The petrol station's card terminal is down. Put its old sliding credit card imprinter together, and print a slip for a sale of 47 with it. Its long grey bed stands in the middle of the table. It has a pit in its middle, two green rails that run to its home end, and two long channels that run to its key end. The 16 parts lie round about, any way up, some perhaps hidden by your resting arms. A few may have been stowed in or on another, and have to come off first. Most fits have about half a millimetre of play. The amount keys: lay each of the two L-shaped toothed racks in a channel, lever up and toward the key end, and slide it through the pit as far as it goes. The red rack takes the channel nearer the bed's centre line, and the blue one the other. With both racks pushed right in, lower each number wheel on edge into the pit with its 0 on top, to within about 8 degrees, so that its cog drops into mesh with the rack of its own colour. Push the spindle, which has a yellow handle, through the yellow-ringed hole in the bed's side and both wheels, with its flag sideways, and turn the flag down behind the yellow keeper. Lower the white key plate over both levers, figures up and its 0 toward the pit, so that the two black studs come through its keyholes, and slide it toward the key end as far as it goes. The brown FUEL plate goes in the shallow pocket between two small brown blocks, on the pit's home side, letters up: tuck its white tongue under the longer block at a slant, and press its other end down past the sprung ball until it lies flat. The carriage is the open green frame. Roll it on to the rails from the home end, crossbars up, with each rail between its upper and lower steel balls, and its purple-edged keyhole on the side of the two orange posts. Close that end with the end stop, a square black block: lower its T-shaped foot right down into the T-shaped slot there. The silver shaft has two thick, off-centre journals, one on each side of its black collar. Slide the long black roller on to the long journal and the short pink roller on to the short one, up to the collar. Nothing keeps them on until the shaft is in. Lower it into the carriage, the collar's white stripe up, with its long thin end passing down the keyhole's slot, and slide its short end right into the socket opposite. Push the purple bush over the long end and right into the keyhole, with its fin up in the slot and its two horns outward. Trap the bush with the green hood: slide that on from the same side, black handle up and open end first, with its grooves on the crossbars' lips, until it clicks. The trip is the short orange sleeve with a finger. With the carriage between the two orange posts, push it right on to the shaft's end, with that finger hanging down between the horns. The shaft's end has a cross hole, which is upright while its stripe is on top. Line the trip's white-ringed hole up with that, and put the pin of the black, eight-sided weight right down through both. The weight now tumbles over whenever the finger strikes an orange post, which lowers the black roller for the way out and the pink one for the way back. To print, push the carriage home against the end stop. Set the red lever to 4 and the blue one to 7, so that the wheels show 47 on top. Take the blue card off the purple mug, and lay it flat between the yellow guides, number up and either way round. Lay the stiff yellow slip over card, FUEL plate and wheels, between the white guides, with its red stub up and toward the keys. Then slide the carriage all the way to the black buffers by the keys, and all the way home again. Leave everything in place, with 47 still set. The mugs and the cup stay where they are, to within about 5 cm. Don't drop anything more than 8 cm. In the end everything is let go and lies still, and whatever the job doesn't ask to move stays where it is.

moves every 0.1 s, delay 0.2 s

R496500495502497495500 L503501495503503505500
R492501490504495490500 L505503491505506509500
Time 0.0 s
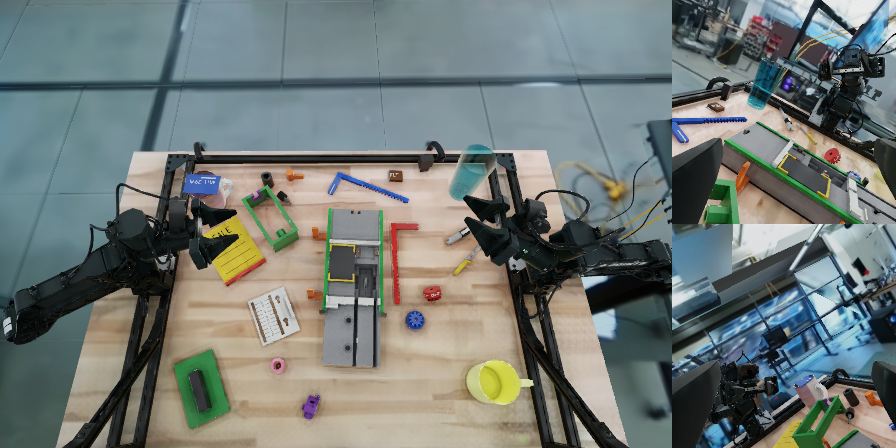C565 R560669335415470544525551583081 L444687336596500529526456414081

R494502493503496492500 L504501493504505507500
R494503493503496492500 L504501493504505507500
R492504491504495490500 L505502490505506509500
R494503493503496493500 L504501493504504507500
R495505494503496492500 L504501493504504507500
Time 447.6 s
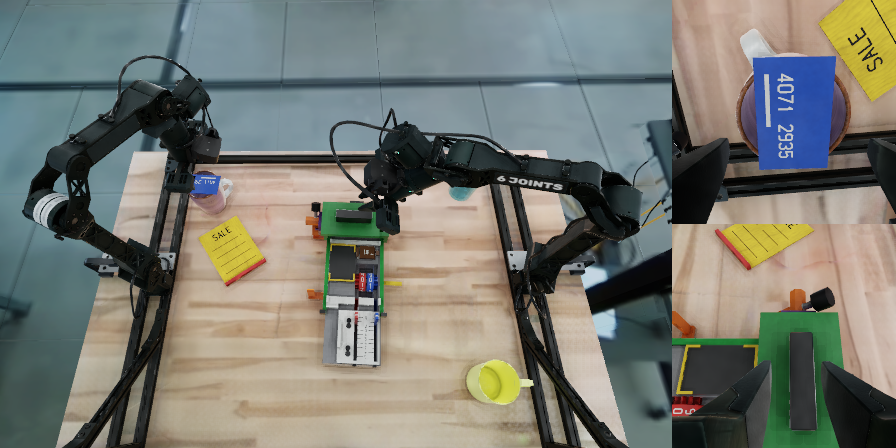C565 R510690344434575500504503600027 L413700374498600499494499400074

R504534428495500481500
R511533426498500481500
R517530430501500482500
R521527438503500484500
R522522450505500488500
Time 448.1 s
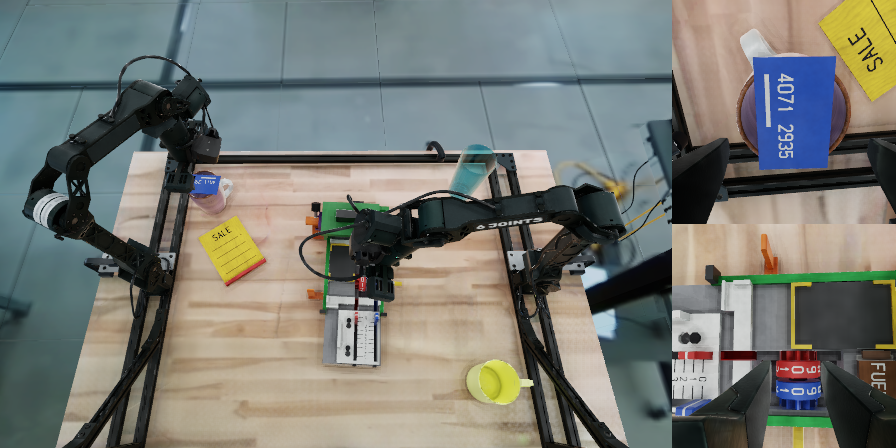C565 R514706308460592495504507600027 L413700374498600499494499400074

R519515463505500492500
R512509478503500495500
R505503492
hold
hold
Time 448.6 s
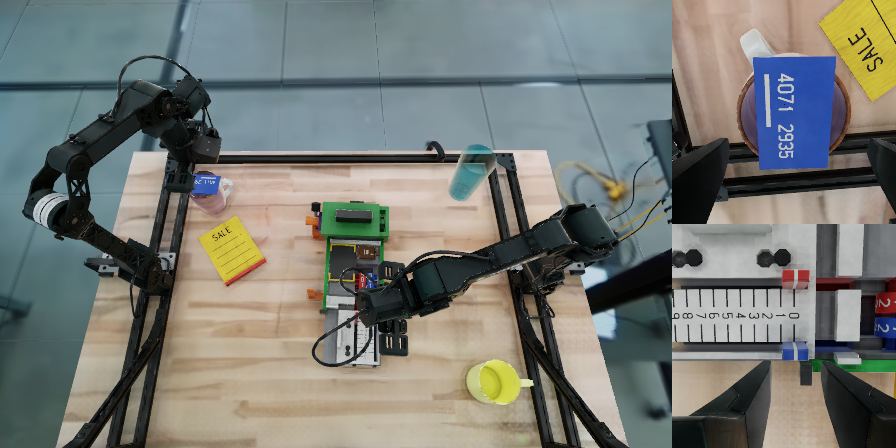C565 R522714292474597501505500600027 L413700374498600499494499400074

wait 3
R497505500
R496511500
R496515500
R496516500501500500500
R495515500
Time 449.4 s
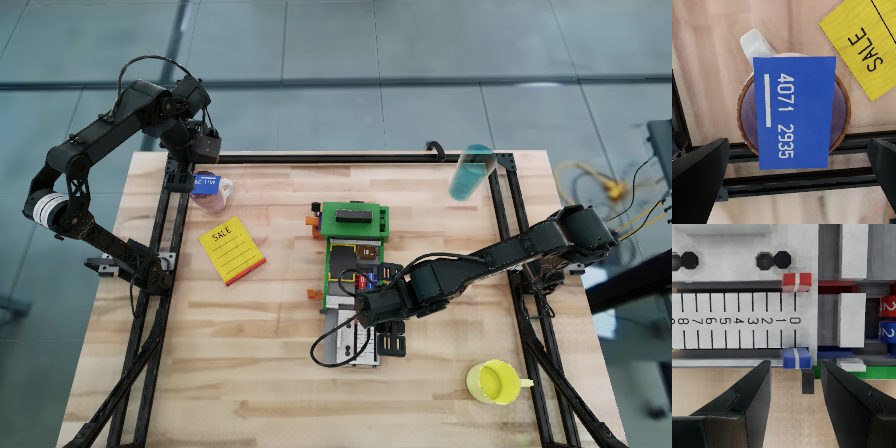C565 R520717292473596501505501600027 L413700374498600499494499400074

R497509494
R499503488
R499500485
R499500485
R499500485
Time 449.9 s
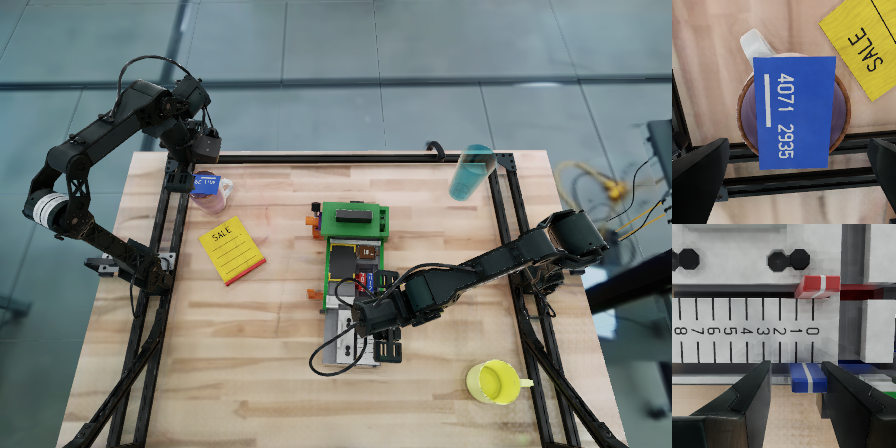C565 R519720289473596502505499600027 L413700374498600499494499400074

R500500486
R499500486
R499500486
R500501486
R500500487
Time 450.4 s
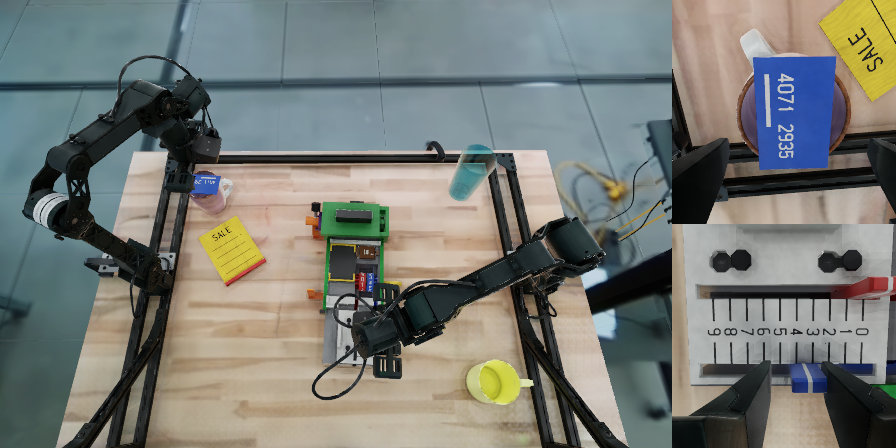C565 R518721282473596502505499600027 L413700374498600499494499400074

R499500489
R499500490
R499500490
R500500493
R500498498
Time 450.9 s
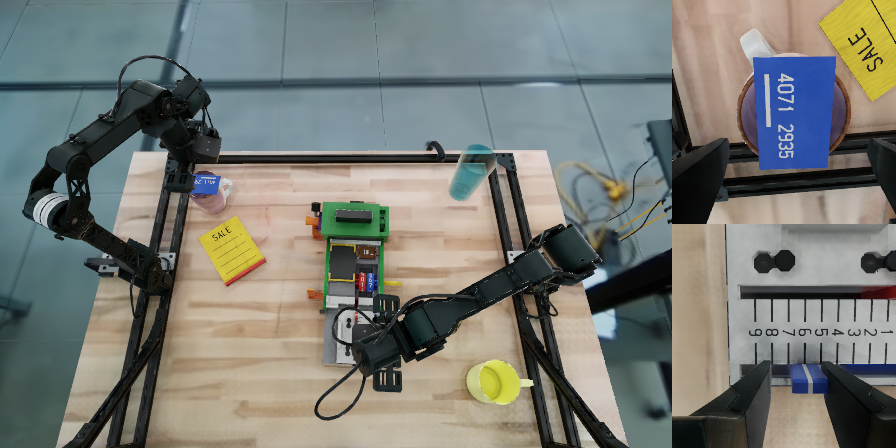C565 R518721276473596502505499600027 L413700374498600499494499400074

R501497502
R504485502
R508476500
R505483500
R501494500
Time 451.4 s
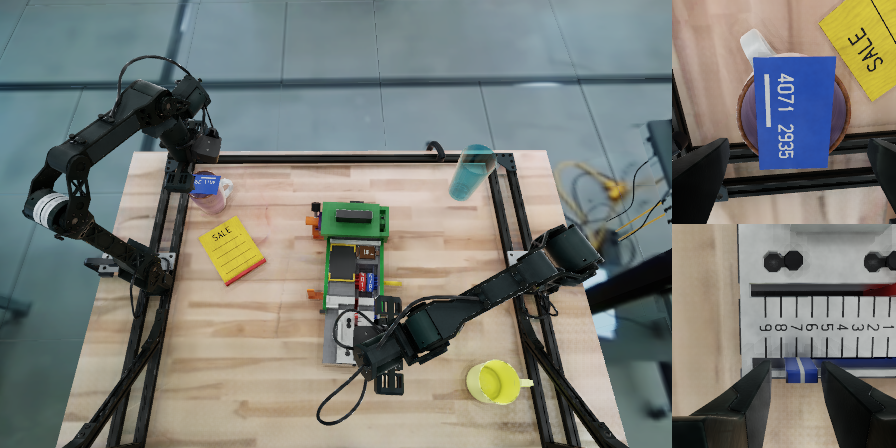C565 R520715276474596502505499600027 L413700374498600499494499400074

hold
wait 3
R500490500
R501479500
R500483500
R500494500
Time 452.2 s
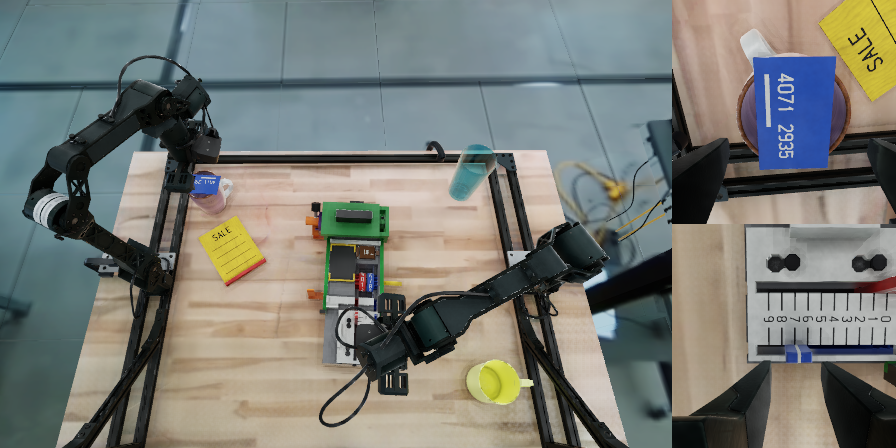C565 R520710276474596502505499600027 L413700374498600499494499400074

hold
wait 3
R493504510
R477511533
R467517553
R473515548
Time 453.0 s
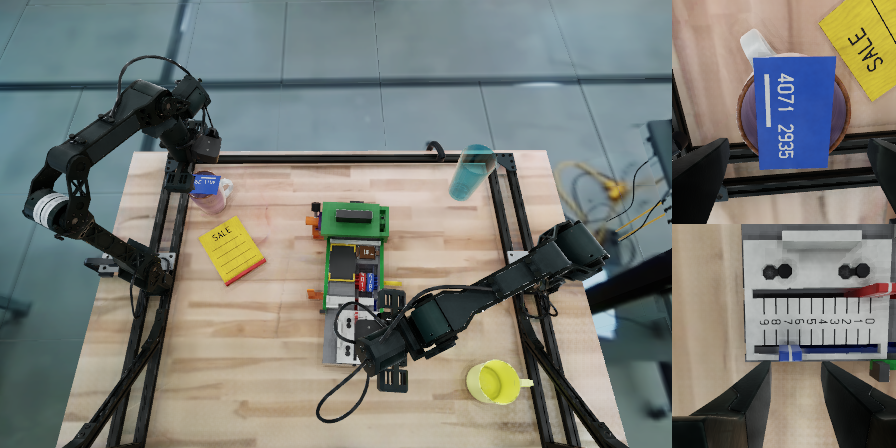C565 R516710281473596502506499600027 L413700374498600499494499400074

R488507523
R498502503
hold
hold
hold
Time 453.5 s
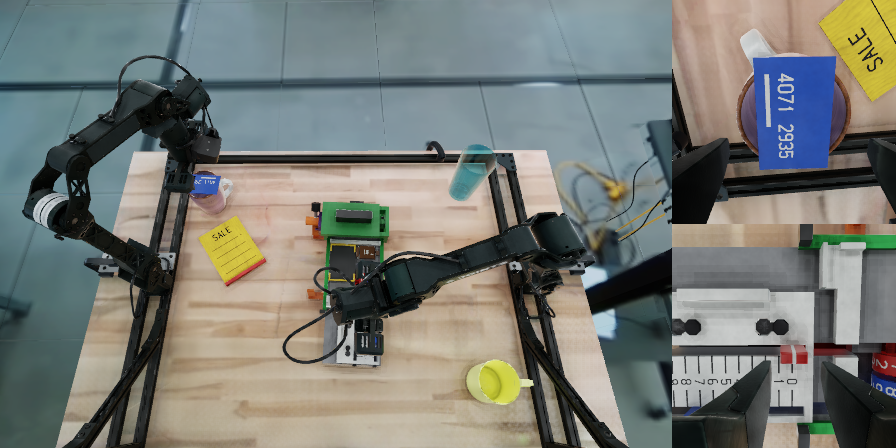C565 R510714293473596502505499600027 L413700374498600499494499400074

hold
R499506500
R496511500
R496515500
R496514499
R496514499
R497509494
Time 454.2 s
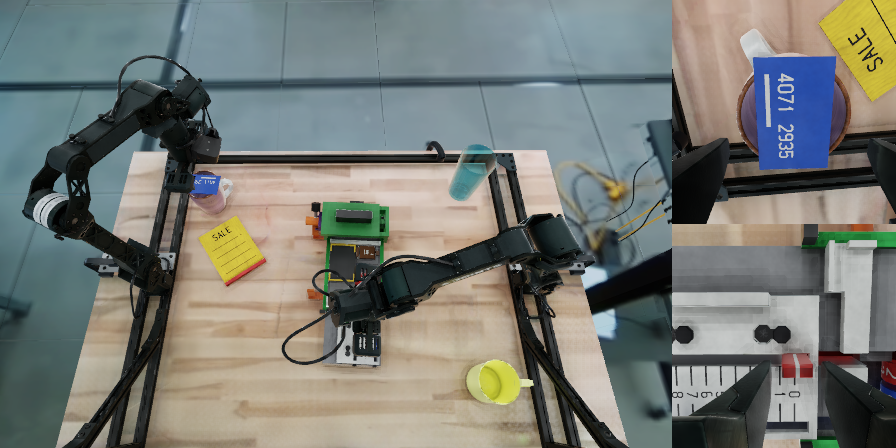C565 R508719293473596502505499600027 L413700374498600499494499400074

R499503488
R499499485499501500500
R499500486
R499500487
R499500488
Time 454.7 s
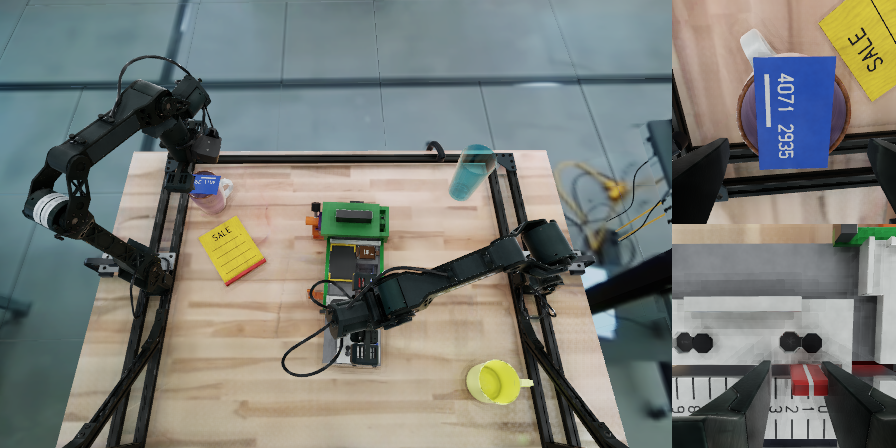C565 R508721288473596501506500600027 L413700374498600499494499400074

R499499490
R499500491
R499499493
R500498497
R501496501
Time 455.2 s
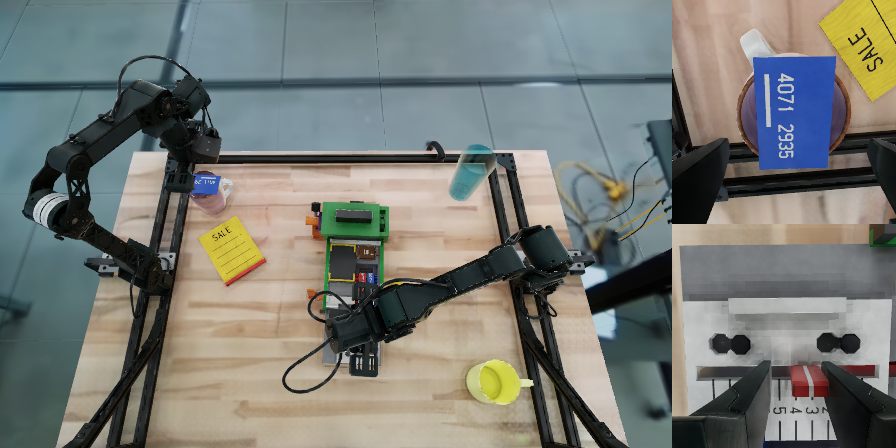C565 R507721283473596501506500600027 L413700374498600499494499400074

R504486502
R507476501
R505482500
R501493500
hold
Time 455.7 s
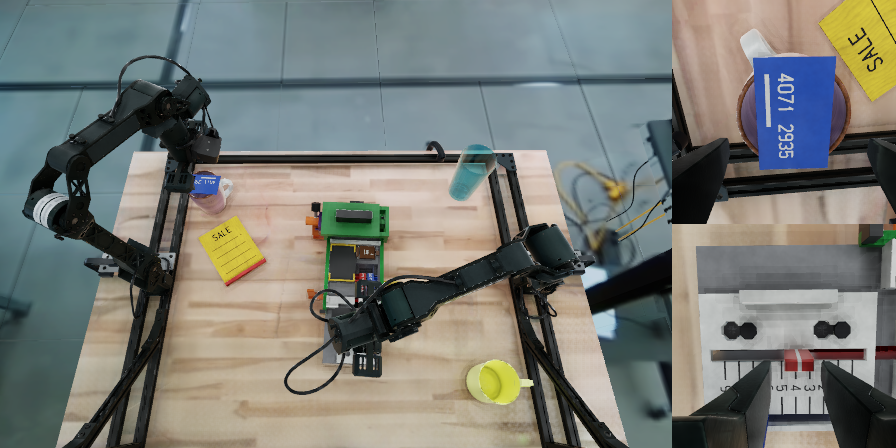C565 R509715283473596501506500600027 L413700374498600499494499400074

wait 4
R501499501
R502494505499499502500
R505487510498499504500
R508480515498499507500
R512476518497499508500
R515472521497499510500
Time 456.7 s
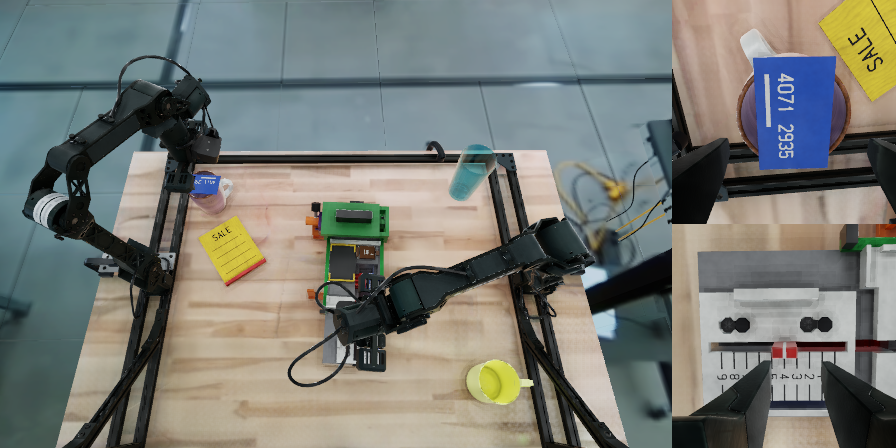C565 R511710287469595499505502600027 L413700374498600499494499400074

R519471525497499511500
R522472527498499513500
R526474528499499514500
R529476527499499515500
R530479525500499515500
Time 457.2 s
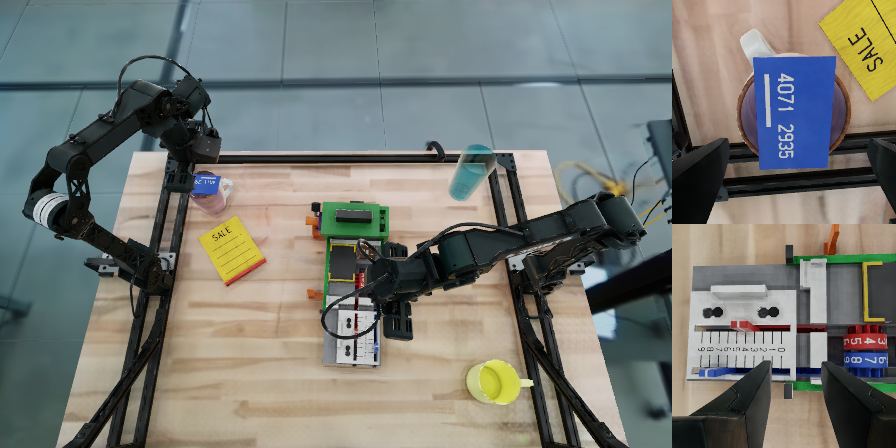C565 R520696299450586495503507600027 L413700374498600499494499400074

R531484524501499515500
R531489522501499515500
R530493520502499515500
R528496517503500514500
R525500515504500513500
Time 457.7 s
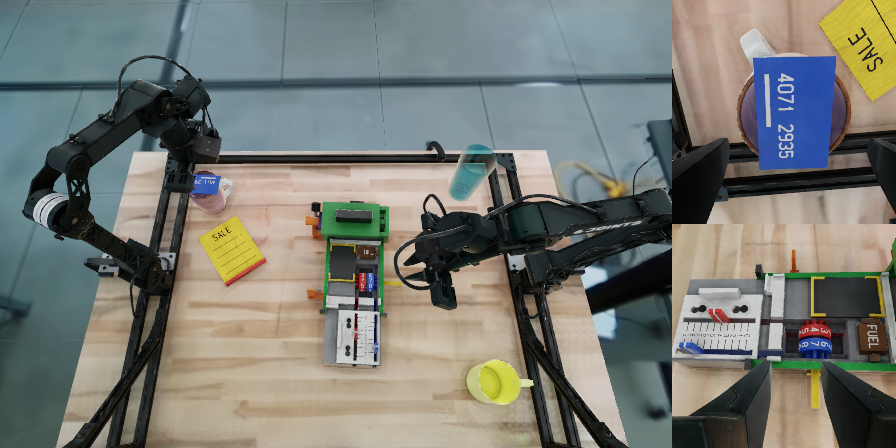C565 R536688311429570495499507600027 L413700374498600499494499400074

R521502512504500512500
R517503510503500510500
R514503507503500508500
R510502505502500506500
R505502503501500504500
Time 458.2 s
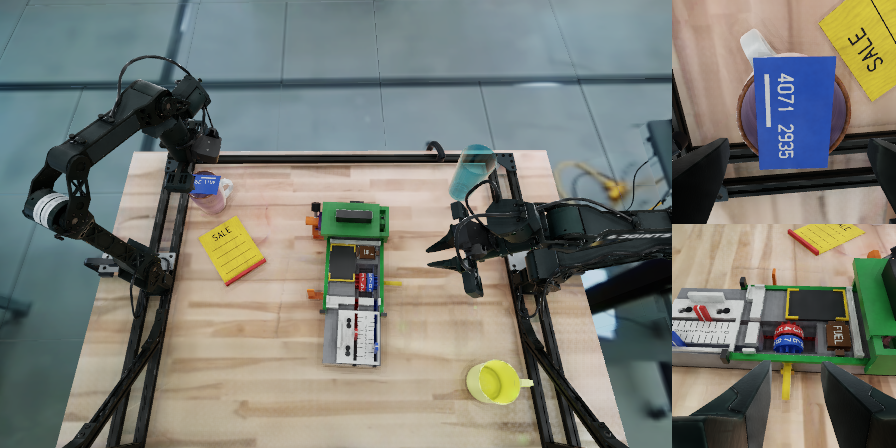C565 R546688317417556498499501600027 L413700374498600499494499400074

R502501501
hold
hold
hold
hold
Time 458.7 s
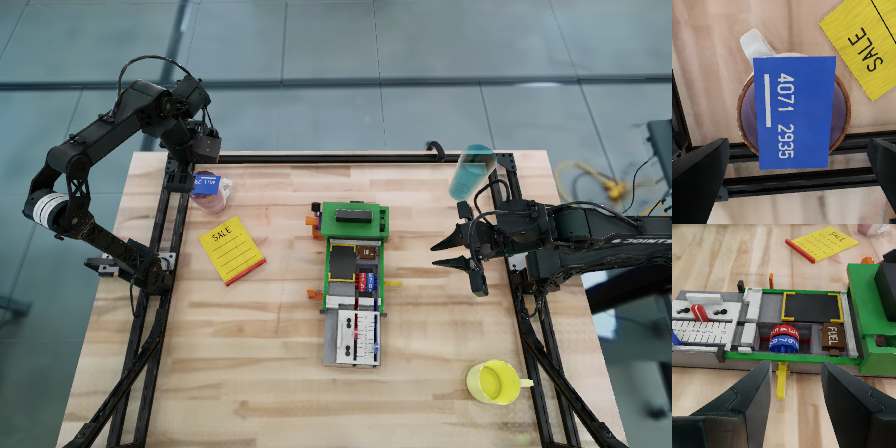C565 R547689317415553499499500600027 L413700374498600499494499400074

L501504500501500499500
L501508500
L501510500500500499500
L500508500
L500507499500500498500
L500506499
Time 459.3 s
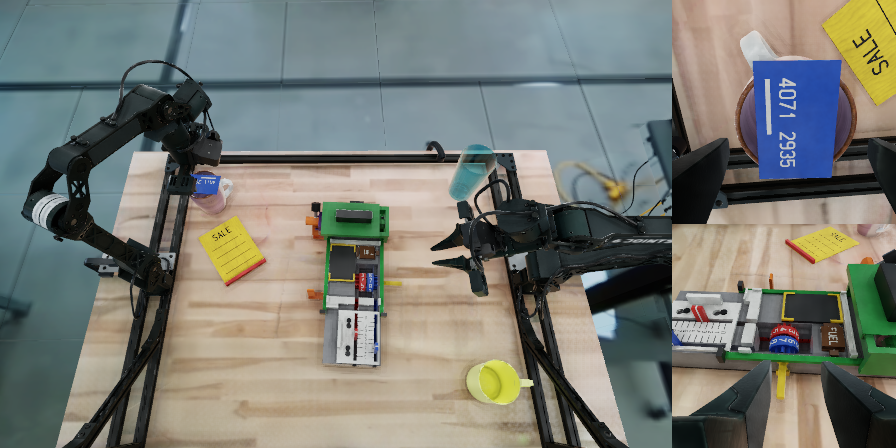C565 R547689317415553499499500600027 L413703374500600500494500400074

L500505500
L500505500
L500506500
L501506499
L501505499
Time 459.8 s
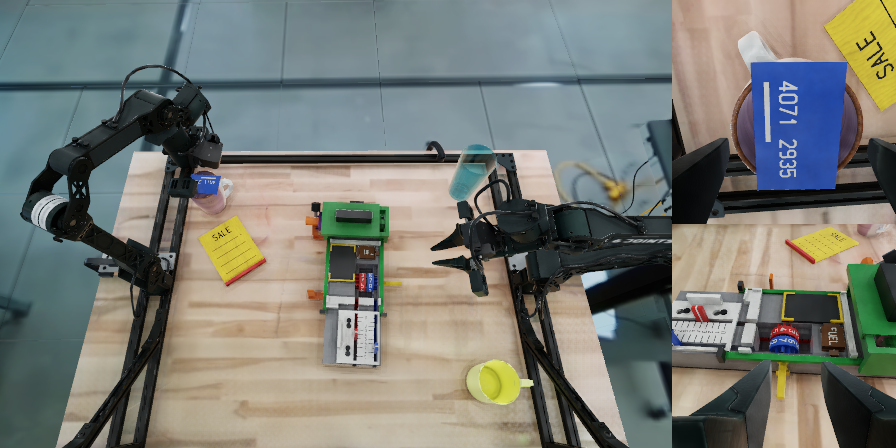C565 R547689317415553499499500600027 L413706374501600500495501400074

L500505499
L500505500
L500505500
L500506499
L500506499
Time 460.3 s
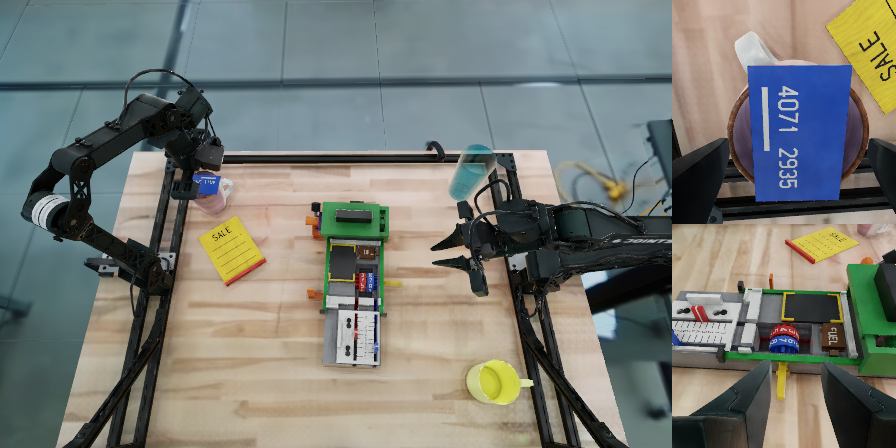C565 R547689317415553499499500600027 L413708374501600500494501400074

L500505500
L501505500
L500503500499500500460
L500501499499500500460
L500501498499500501460
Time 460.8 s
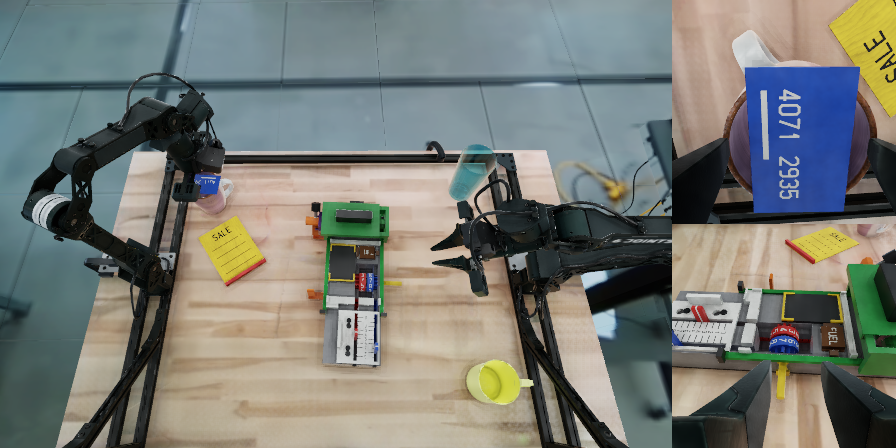C565 R547689317415553499499500600027 L413710375501600501495501400062

L500501499500501500460
L500501499500500500460
L500501499499500500460
hold
hold
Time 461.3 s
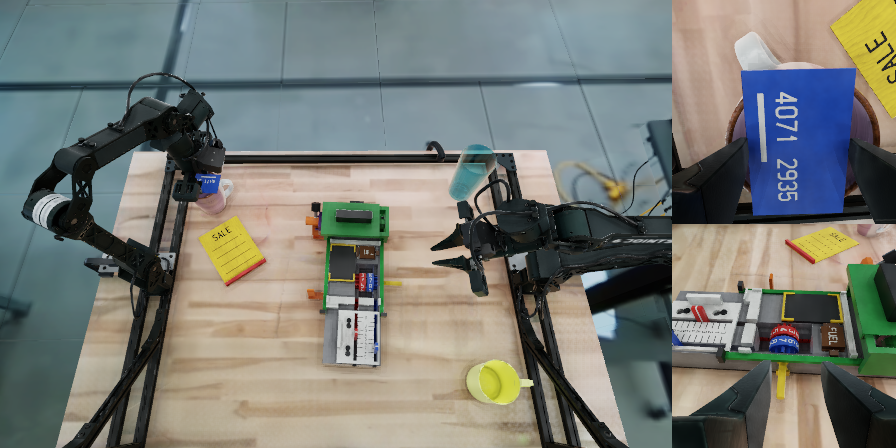C565 R547689317415553499499500600027 L413710374501600501494501400053

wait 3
L500494500
L500487500
L500489500
L500495500
hold
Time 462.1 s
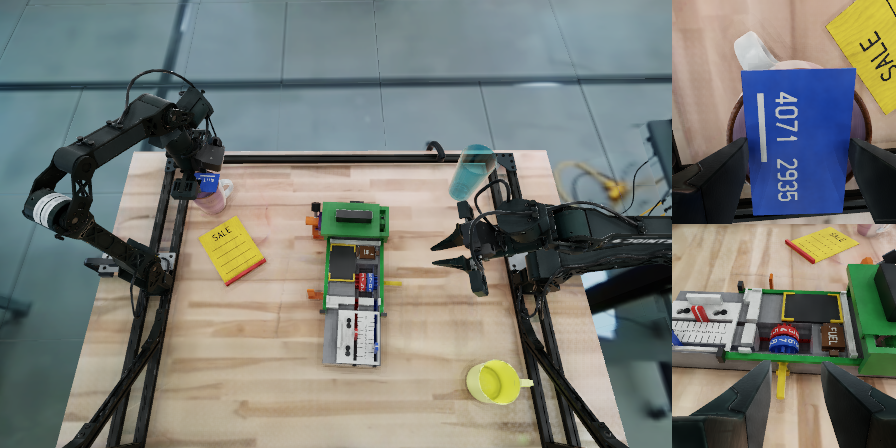C565 R547689317415553499499500600027 L413707374501600499494499400053

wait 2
L501498501
L505498502501502499490
L519495503502507497490
L540492503502515494490
L561489500503522490490
L577485493503528488490
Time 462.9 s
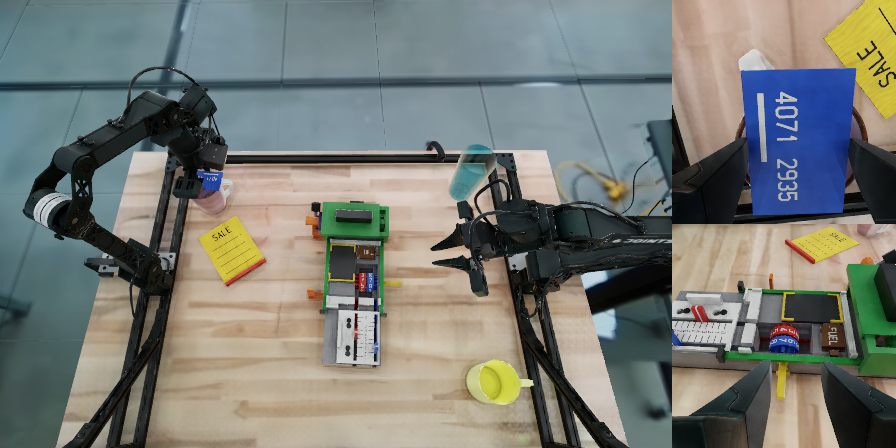C565 R547689317415553499499500600027 L420705375505600501484502401053

L589482482503533486490
L597479467502537484490
L599479451501539483490
L595478436501539483490
L586479424500538484490
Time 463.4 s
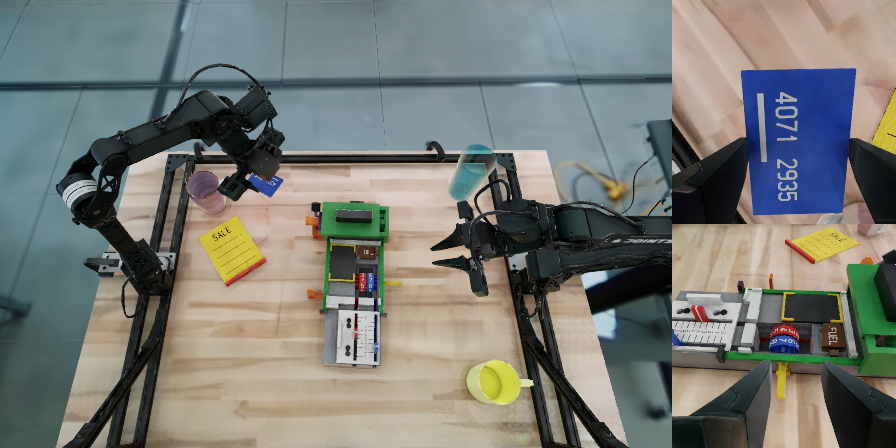C565 R547689317415553499499500600027 L465697363529595494435516426053

L573480417499536485490
L558482417498533486490
L542485426498528488490
L527489442498520492490
L515494465499512495490
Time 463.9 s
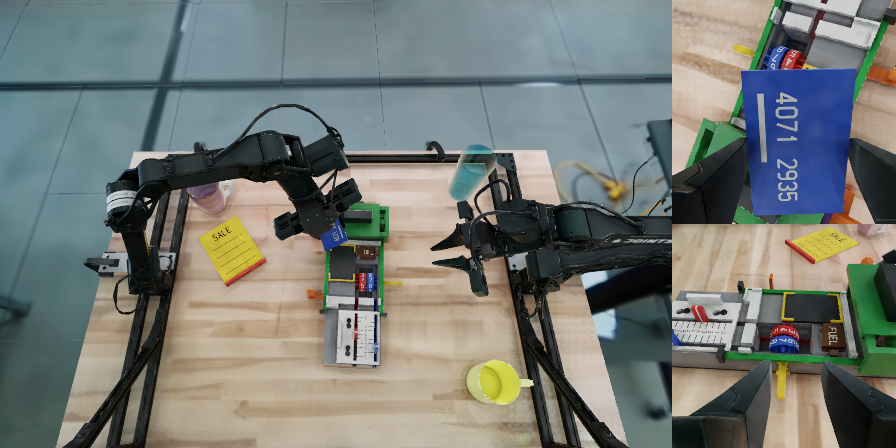C565 R547689317415553499499500600027 L499688324542586470410535474053

L506497487500505498490
L501500498
hold
hold
hold
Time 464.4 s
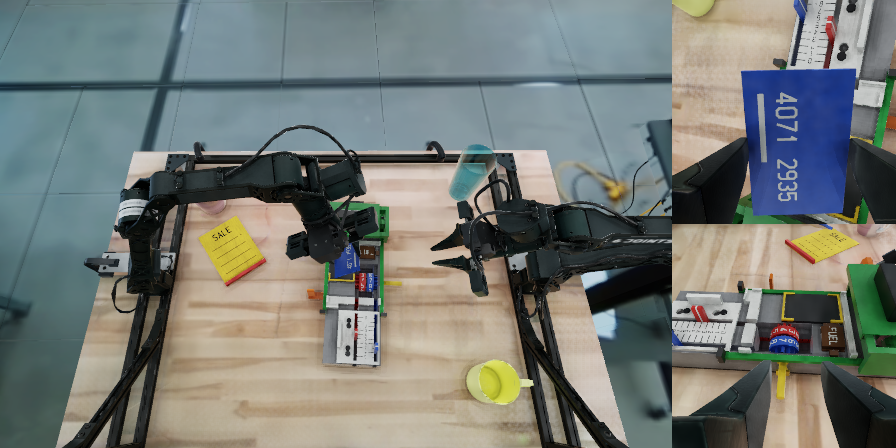C565 R547689317415553499499500600027 L503687315542584465409539483053

hold
L501504502501500502490
L503517506504501506490
L504534510509502512490
L503547513513504518490
L500552515515506521490
L496553517515508521490
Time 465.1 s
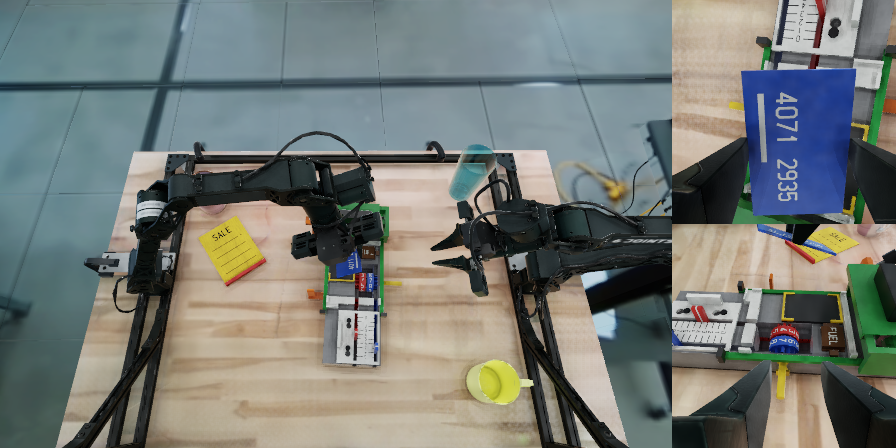C565 R547689317415553499499500600027 L504698319528592473404526489053

L493548515513509519490
L492538512511508516490
L494523508507505511490
L497509503503502505490
hold
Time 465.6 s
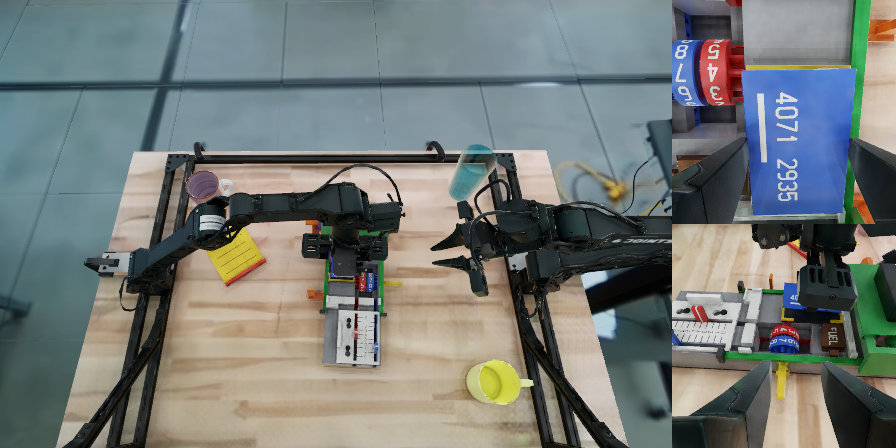C565 R547689317415553499499500600027 L500719325496600491400496505053

hold
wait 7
L501502500503500497490
L501504501506500495490
L502505500507501495490
L501504500504500497490
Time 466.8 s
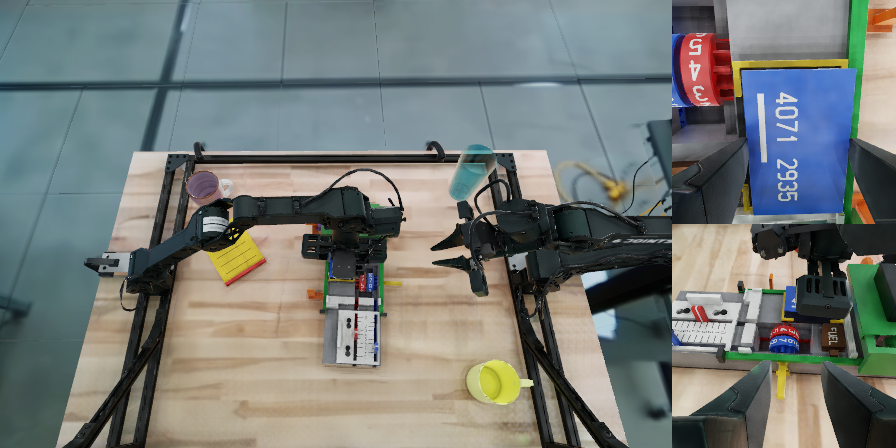C565 R547689317415553499499500600027 L500721325498600495400499506053

L500504499
L500505500
L500505500
L500503500
L499502500
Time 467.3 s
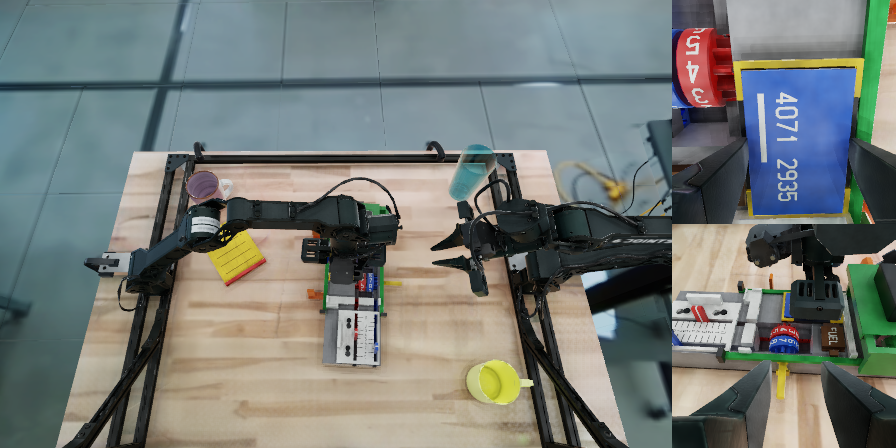C565 R547689317415553499499500600027 L501723325501600499400501506053

L500500500
hold
hold
hold
hold
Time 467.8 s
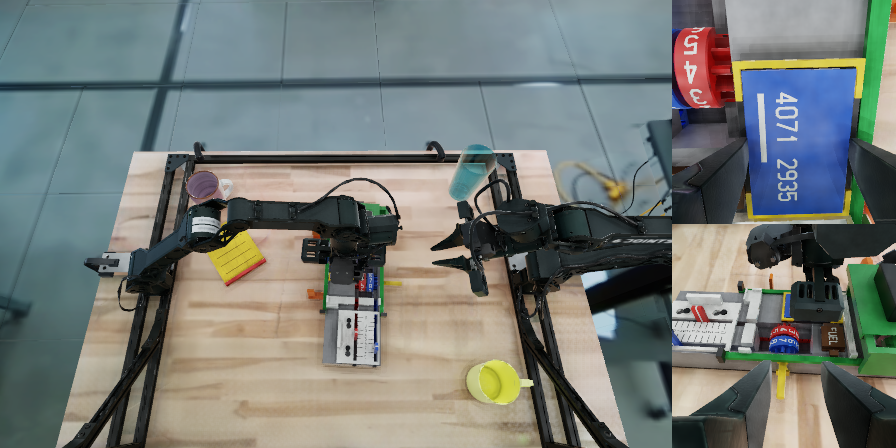C565 R547689317415553499499500600027 L501723325501600499400501506053

L500499500500500499514
L500499500500500499506
hold
hold
hold
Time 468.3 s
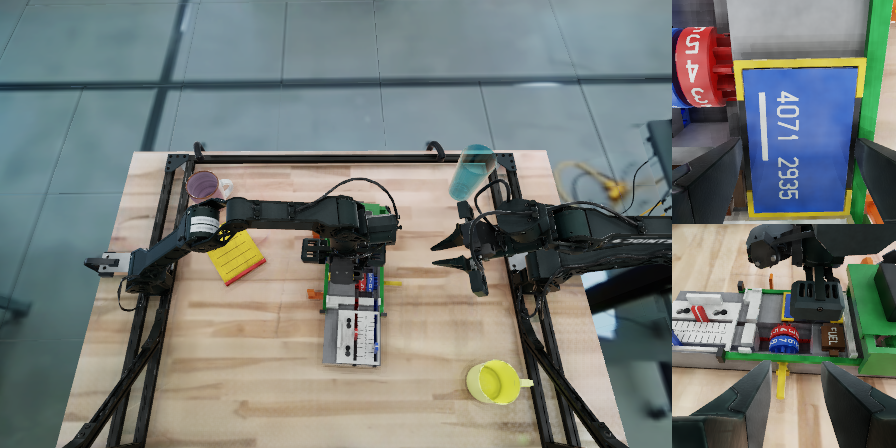C565 R547689317415553499499500600027 L501723325501600499400502506059

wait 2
L500490500
L500479500
L499479500500500500522
L499486500500500501522
L500493501500500500514
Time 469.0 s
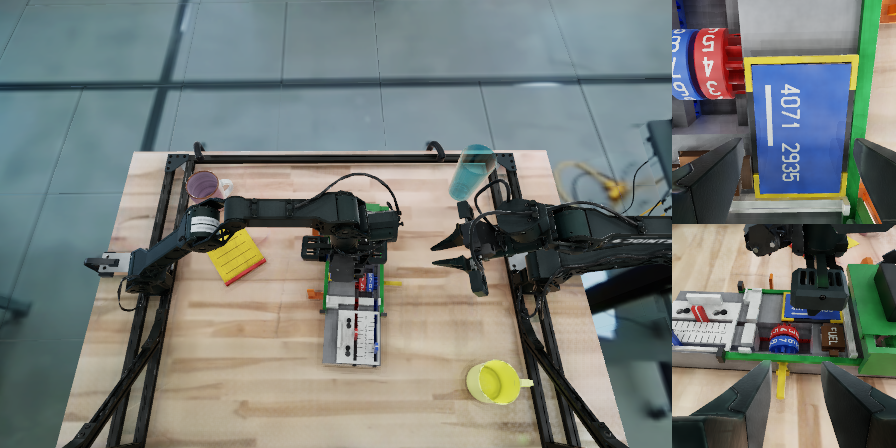C565 R547689317415553499499500600027 L500717325501600499400501506066

L500498501
hold
hold
hold
hold
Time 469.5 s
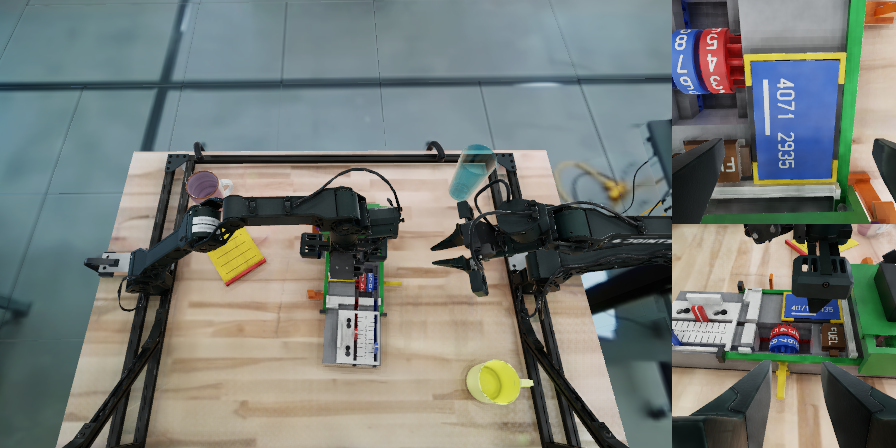C565 R547689317415553499499500600027 L500715326501600499400501506080

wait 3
L499499500
L498499499500498500500
L496497500500494500500
L495496499500491499500
L493495499501489499500
L490494499501487499500
L488493499500484499500
L486493498500482498500
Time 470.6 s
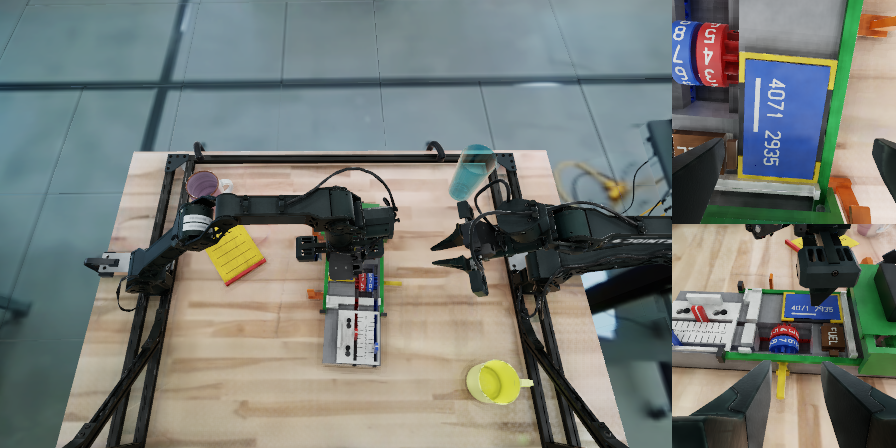C565 R547689317415553499499500600027 L497713325502600501400502491080

L485493498500480498500
L482493499500478498500
L479494499500477498500
L478495498500476497500
L477496498500475497500
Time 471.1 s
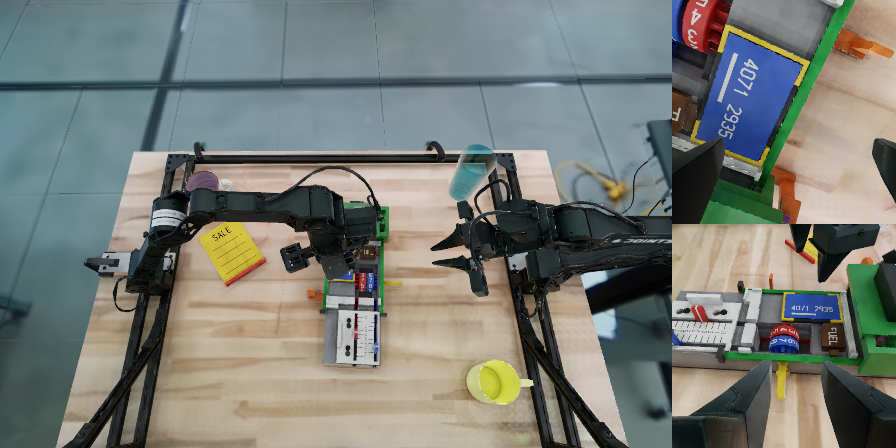C565 R547689317415553499499500600027 L489710324505600502410505457080

L475498498500474497500
L473499499500473496500
L471501498499472496500
L471502498498472496500
L470504498498472496500
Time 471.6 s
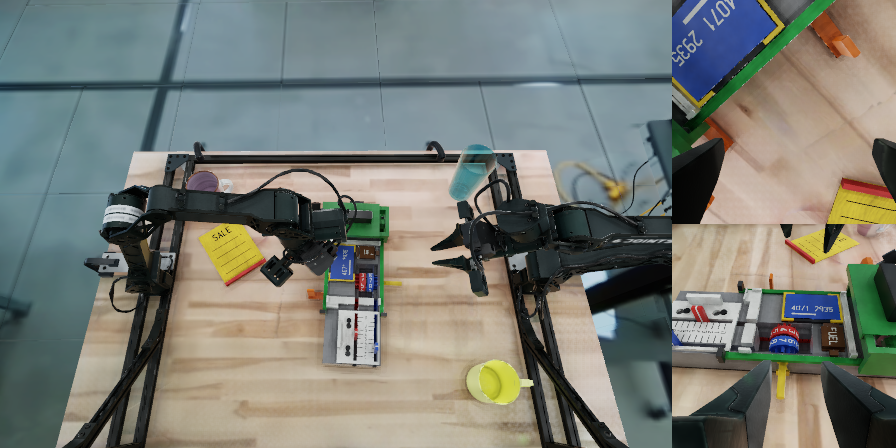C565 R547689317415553499499500600027 L476709323509599506439510421080

L470505499499472495500
L469507499498473495500
L470509499498473495500
L470510500498473495500
L471512500498474495500
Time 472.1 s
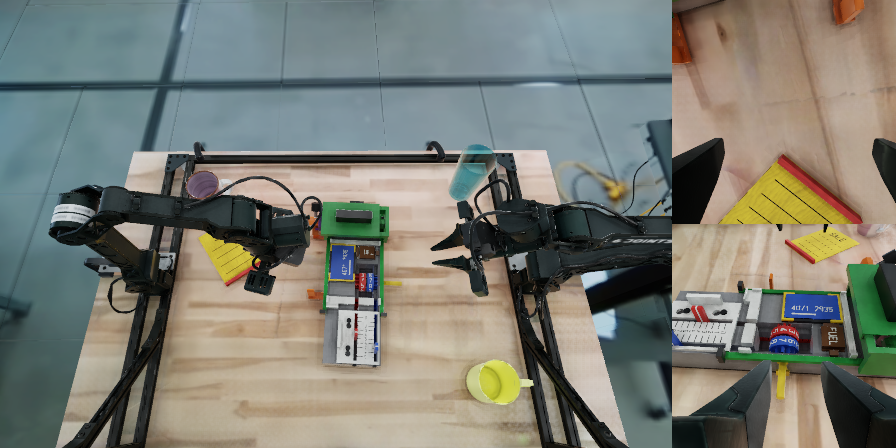C565 R547689317415553499499500600027 L461712323513599509483511402080

L472513499497476495500
L474513500497477495500
L475513500498478495500
L477513500498479496500
L479513501497481496500
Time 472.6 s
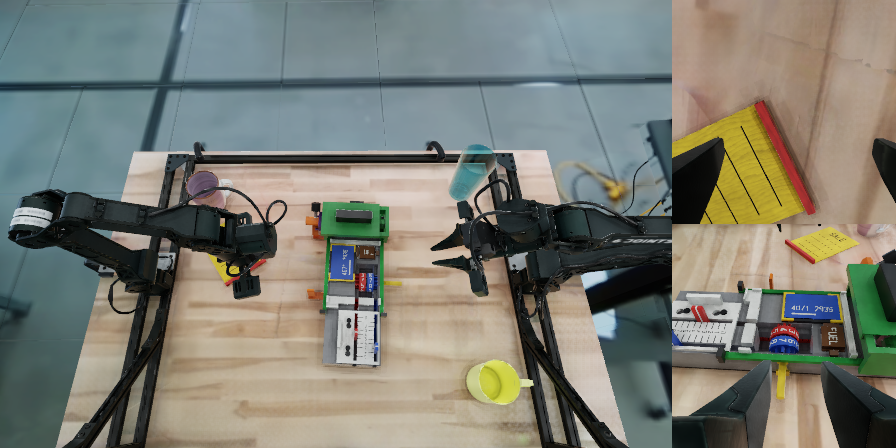C565 R547689317415553499499500600027 L447718323517598513526508404080

L481513501497483496500
L484512500498486497500
L487510500499488497500
L490508501499490497500
L492506500499493498500
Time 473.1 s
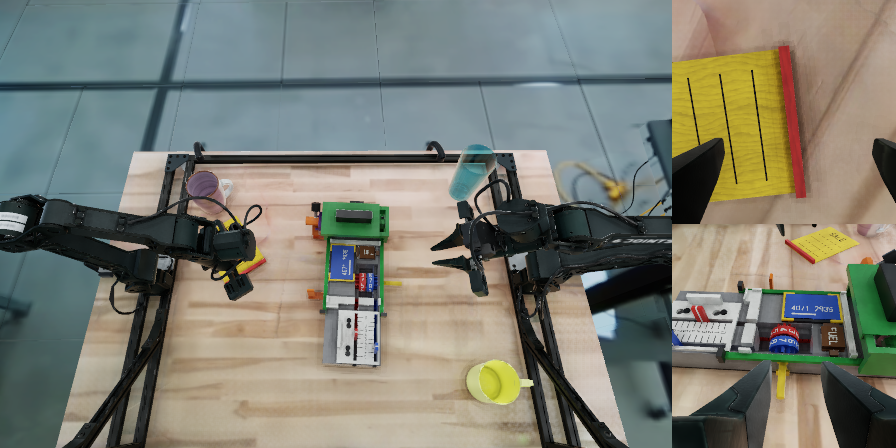C565 R547689317415553499499500600027 L438724323519597514552503414080

L496503500499496499500
L498501500
hold
hold
hold
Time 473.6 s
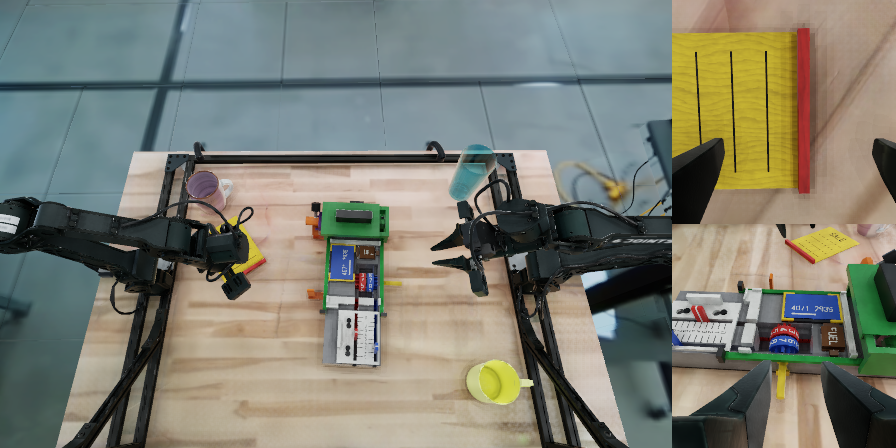C565 R547689317415553499499500600027 L436725323520597515558501418080

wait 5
L503504500500500500460
L505508500500500500460
L506508500500500500460
L505507500501500500478
L504507500501500499491
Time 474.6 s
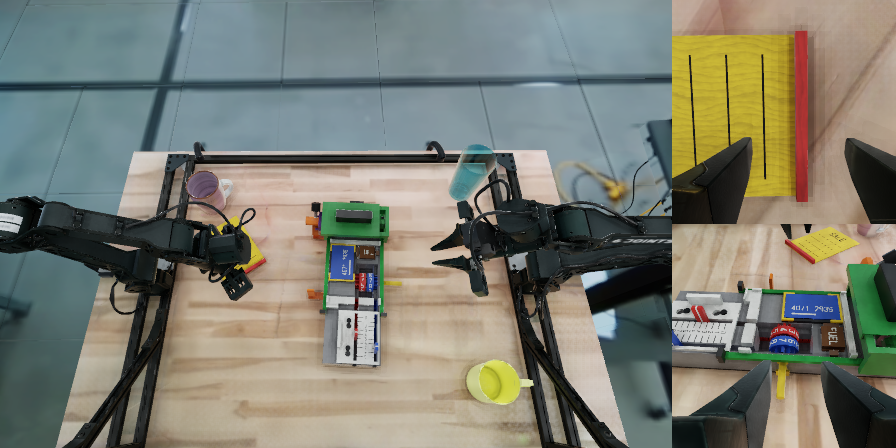C565 R547689317415553499499500600027 L437727323520597515558501418037

L504506500
L503504500
L501504500
L501505501
L501505501
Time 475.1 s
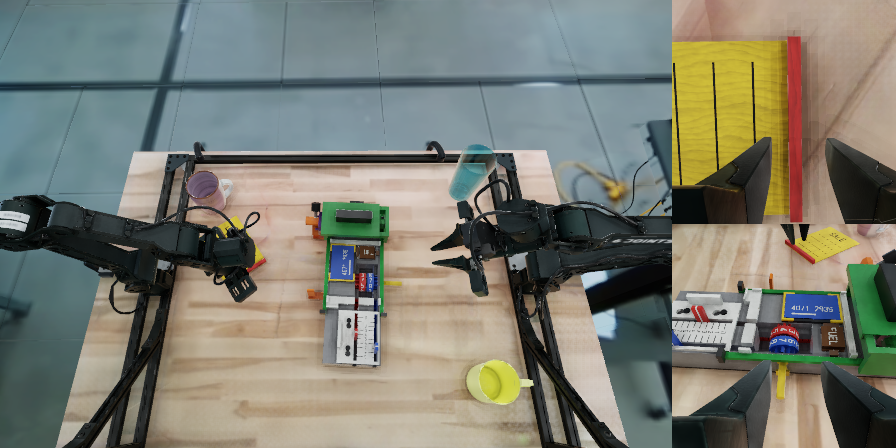C565 R547689317415553499499500600027 L439730323521597516557501418028

L501505501
L501505501
L501505501
L501504501
L501505501
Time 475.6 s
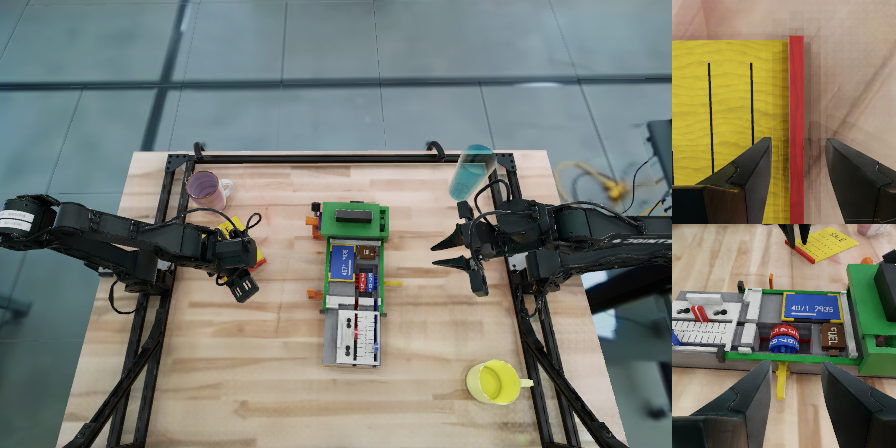C565 R547689317415553499499500600027 L440732324521597516558501418028

L501505501
L502505500
L501505500
L501504501
L500503501500500500471
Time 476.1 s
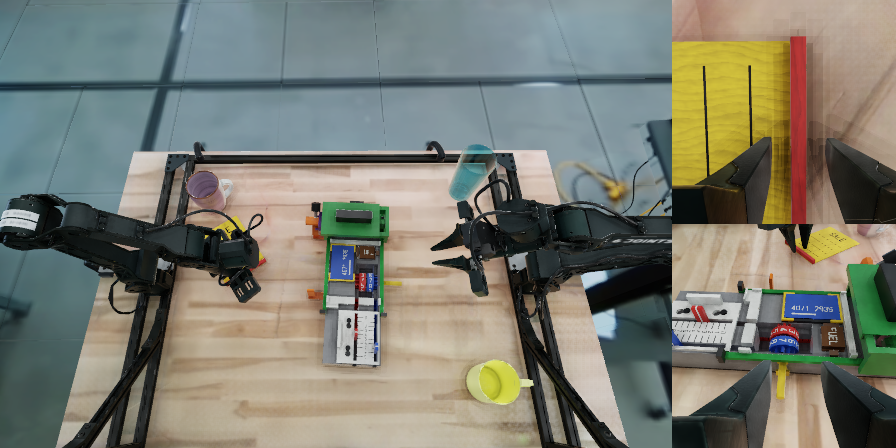C565 R547689317415553499499500600027 L440735324521597516558501418028

L501501500500500500471
L500500500500500500483
L500500500500500500493
L500500500500500500493
L500500500500500500493
